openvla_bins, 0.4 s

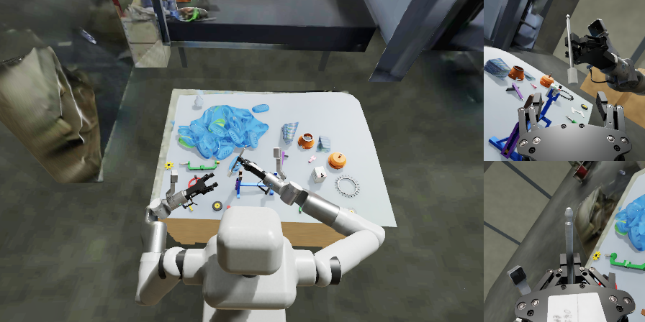R -6 -7 1081, -78 -55 29, 39 -7 92, 7. L -127 83 1106, 87 -49 3, 30 47 -83, 70. Camera 1243, 1 -51 -86

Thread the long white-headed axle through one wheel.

121 124 129 131 121 139 0 128 128 128 128 128 128 255
